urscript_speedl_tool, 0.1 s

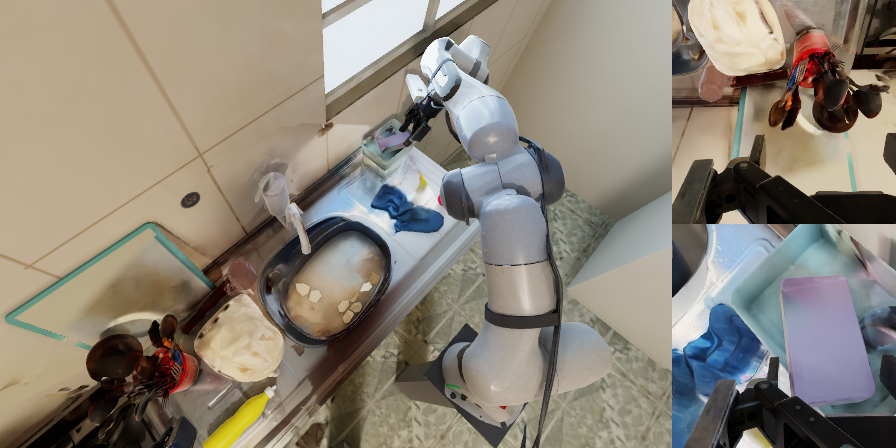R 230 861 752, -48 84 -23, -6 23 97, 78. L -272 564 -81, -33 87 36, -73 0 -68, 88. Camera 1007, 0 90 44, 100 0 0

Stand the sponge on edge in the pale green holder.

speedl(in_tool([0.000, 0.000, 0.000, 0.00, 0.00, 0.00]), a=5) # right
rq_move(146) # right
speedl(in_tool([0.000, 0.000, 0.000, 0.00, 0.00, 0.00]), a=5) # left
rq_move(0) # left
